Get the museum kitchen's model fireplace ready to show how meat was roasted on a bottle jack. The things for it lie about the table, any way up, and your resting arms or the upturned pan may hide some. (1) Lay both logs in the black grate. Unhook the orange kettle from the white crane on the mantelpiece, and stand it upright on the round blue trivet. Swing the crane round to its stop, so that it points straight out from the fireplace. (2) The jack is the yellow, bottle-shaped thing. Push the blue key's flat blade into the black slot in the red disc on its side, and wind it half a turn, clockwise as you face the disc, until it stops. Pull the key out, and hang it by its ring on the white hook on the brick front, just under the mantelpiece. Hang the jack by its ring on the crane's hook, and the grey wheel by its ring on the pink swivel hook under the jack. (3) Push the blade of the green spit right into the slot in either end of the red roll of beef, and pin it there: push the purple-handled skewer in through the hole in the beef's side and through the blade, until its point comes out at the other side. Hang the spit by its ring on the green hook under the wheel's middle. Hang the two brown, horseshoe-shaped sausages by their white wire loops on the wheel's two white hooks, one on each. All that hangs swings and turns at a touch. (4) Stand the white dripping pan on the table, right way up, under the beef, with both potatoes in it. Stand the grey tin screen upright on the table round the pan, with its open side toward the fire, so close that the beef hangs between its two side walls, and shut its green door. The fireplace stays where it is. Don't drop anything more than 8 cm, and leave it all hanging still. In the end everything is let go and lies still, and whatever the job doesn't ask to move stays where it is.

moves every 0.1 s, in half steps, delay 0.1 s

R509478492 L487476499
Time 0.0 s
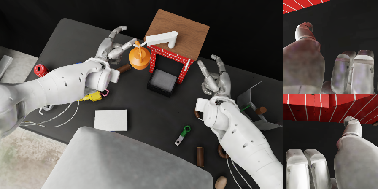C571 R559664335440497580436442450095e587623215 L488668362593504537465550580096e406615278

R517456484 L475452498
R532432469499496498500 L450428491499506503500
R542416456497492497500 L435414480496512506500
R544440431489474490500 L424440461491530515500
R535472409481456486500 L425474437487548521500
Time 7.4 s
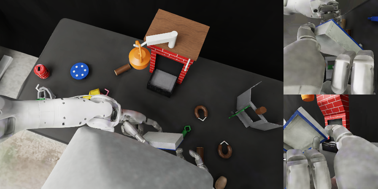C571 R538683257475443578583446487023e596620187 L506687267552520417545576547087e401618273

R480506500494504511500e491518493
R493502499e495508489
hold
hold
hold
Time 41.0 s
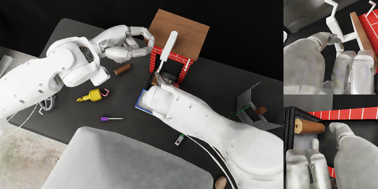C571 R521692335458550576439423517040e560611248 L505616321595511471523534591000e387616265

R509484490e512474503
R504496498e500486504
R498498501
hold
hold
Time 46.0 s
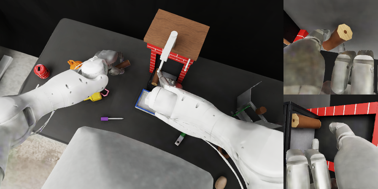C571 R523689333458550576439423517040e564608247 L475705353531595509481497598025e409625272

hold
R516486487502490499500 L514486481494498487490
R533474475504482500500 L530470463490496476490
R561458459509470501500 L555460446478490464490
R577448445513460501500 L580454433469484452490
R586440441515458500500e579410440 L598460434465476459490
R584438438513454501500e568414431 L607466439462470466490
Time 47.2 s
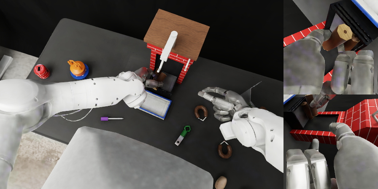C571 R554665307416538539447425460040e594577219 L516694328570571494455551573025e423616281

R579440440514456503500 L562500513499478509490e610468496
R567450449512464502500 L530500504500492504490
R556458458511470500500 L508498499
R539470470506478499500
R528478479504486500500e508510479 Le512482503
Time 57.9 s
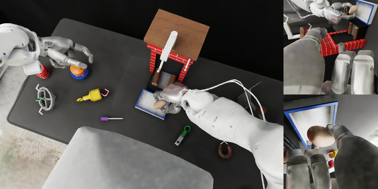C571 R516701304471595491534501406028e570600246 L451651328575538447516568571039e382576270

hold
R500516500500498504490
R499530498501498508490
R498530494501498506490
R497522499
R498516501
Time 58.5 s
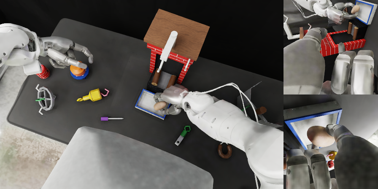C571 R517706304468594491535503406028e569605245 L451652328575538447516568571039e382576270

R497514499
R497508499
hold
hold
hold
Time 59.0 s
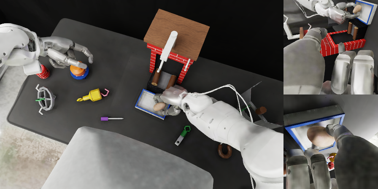C571 R517708304468594491535503406028e568607245 L451652328575538447516568571039e382576270

R500500500500500500521
R500500500500500500521
R500500500500500500518
hold
hold
hold
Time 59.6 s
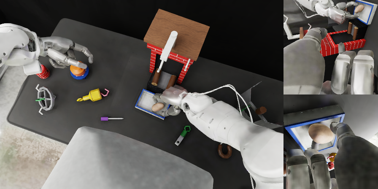C571 R517708304467594491535503406042e568606245 L451652328575538447516568571039e382576270

hold
R505476502
R510452502
R511452506
R511462504
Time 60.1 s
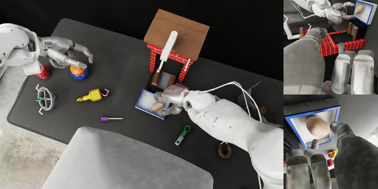C571 R517702304467594490535503406042e570602245 L451652328575538447516568571039e382576270

R508480503
R503494503
hold
hold
R485494480497500508500
R469486459492498517500
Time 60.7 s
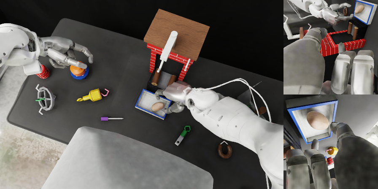C571 R518698303466594490535503406042e573599244 L451652328575538447516568571039e382576270

R456466438485498530500
R445448422481502541500
R479424422477508547500
R516406430476512550500
R561414443475520548500
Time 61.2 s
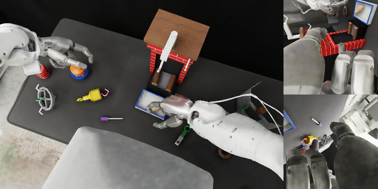C571 R510683286436573477532498405042e583598234 L451652328575538447516568571039e382576270

R590428455475526543500e574508388
R609452460476530534500e569542353
R621474461475532528500
R628498454476536519505
R628516447477536512505
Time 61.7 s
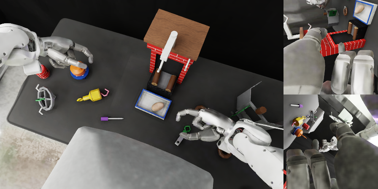C571 R536668275410542484510484402044e600604201 L451652328575538447516568571039e382576270

R615532444480532500505
R609546434481530491500
R598550434487524480500
R590558426490516472500
R581562420493508464500
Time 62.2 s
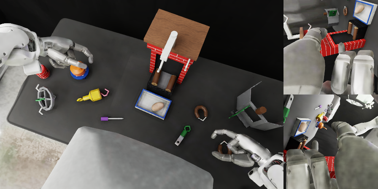C571 R565679259412547502482470406049e601602179 L451652328575538447516568571039e382576270

R574564414494504457500
R571560411495498452500
R569556407493492449500
R572542408492488447500
R576532409492486445500
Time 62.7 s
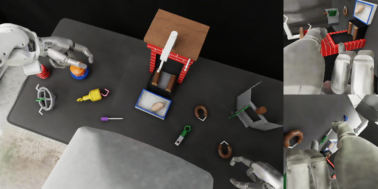C571 R583695236441580497472476407049e601594168 L451652328575538447516568571039e382576270

R570518424488486453500
R563506440487488460500
R544506460490492472500
R522510471492494482500
R508508483496496491500
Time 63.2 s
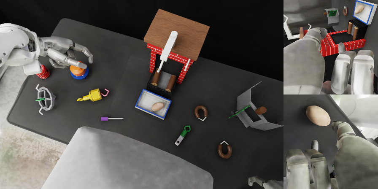C571 R598700219475595484474477406049e599587162 L451652328575538447516568571039e382576270

R502502495
hold
hold
R498516496
R495534493501502497500
R492538492
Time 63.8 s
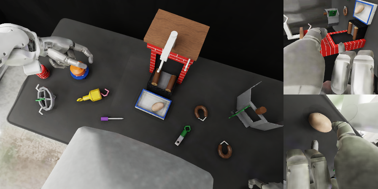C571 R598702217477596483474477406049e599587162 L451652328575538447516568571039e382576270

R492536492
R493528494
R494522496
R497516497502500499488
R497508499502500499488
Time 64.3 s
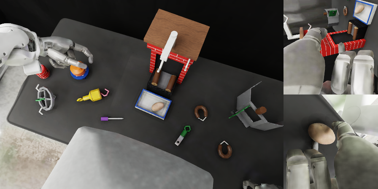C571 R596711216478596484473478406047e600592166 L451652328575538447516568571039e382576270

R500504500500500500460
R500502500500500500463
R500500500500500500476
R500500500500500500477
R500500500500500500477
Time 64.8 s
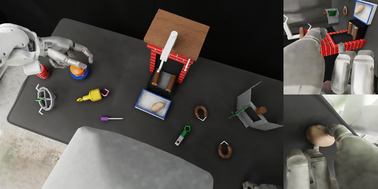C571 R596712216478596484473478406027e600592166 L451652328575538447516568571039e382576270

R500480500
R500458500
R502458499
R502464499
R503480501
R503494501
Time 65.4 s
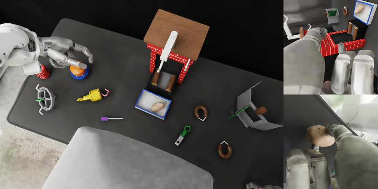C571 R596703215478596484473478406027e599587161 L451652328575538447516568571039e382576270

hold
hold
R477492518501498502490
R457486536503496501490
R433482562506492499490
R413480581508490499490
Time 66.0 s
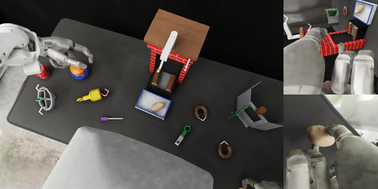C571 R589701221478596485475479405027e599587162 L451652328575538447516568571039e382576270

R405480589508490499490
R404480591508490499490
R405484593509488501490
R404486596509488501490
R404488596511488500490
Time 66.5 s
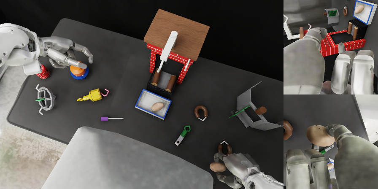C571 R564696244480598490485487402027e601595171 L451652328575538447516568571039e382576270

R402490596511488500490
R406492595508488499490
R405494598509486501490
R404498600511486500490
R403500598511488500490
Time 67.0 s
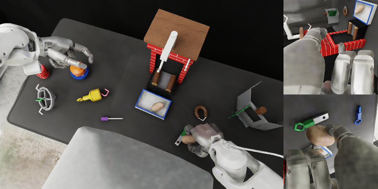C571 R539695270482598496496496400027e599610193 L451652328575538447516568571039e382576270

R406502601511488500490e455556593
R408504600509486501490e445550591
R407510597509486501490
R407508599511486500490
R422510588509486501490
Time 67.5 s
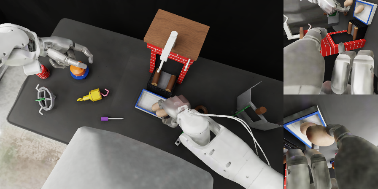C571 R516697296483598503508505400027e586622217 L451652328575538447516568571039e382576270

R435512576509488501490
R456514554506492499490
R470512537504494500490
R486506517
R495500504
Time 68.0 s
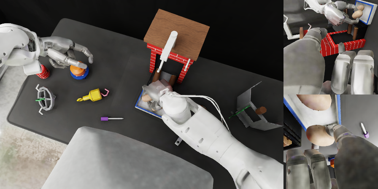C571 R503700311482598508516511402027e573626231 L451652328575538447516568571039e382576270

hold
hold
R500516500499498503490
R499532498501496506490
R498530496
R499522498
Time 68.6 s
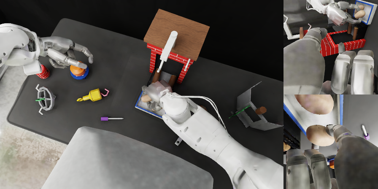C571 R503704311480598508517511402027e571628231 L451652328575538447516568571039e382576270

R498516501
R498514501
R498506501
hold
hold
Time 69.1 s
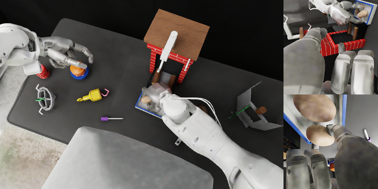C571 R503707312479598508517511402027e569629231 L451652328575538447516568571039e382576270

hold
R500500500500500500520
R500500500500500500520
R500500500500500500517
hold
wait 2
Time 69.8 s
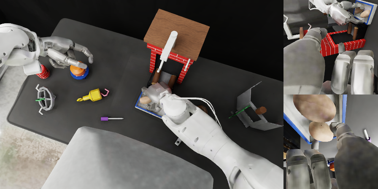C571 R503707312479598508517511402041e570629231 L451652328575538447516568571039e382576270

hold
R504476498
R506452498
R509452501
R506462499
R504480500
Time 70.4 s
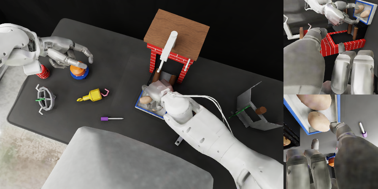C571 R503699311479598508518511402041e573626230 L451652328575538447516568571040e382576270

R503496501
hold
hold
L490522498502498506500
L482546495504496514500
L470578491508496525500
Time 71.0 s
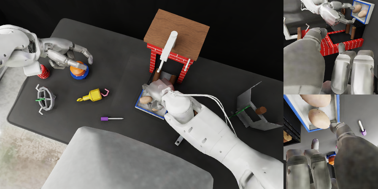C571 R504697311479598508517511402041e574625230 L450653328575540447514568572040e382577270

L462598488512496532500
L459608485512494534500
L459612485513494536500
L458610483511494535500
L461606484510494533500
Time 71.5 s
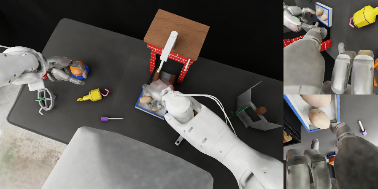C571 R504698311479598508517511402041e574625230 L438681325560568458489559580040e383580272

L466592486510496528500
L473576488508498525500
L479556492505498517500
L486538493503498512500
L494518496502498506500
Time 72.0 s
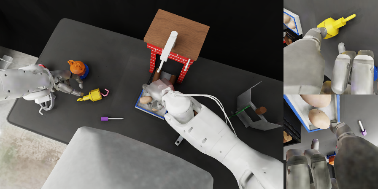C571 R504698311479598508517511402041e574625230 L431701322545582466474549583040e388586276

L499504498
hold
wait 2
L511518491
L521538482
L524540479
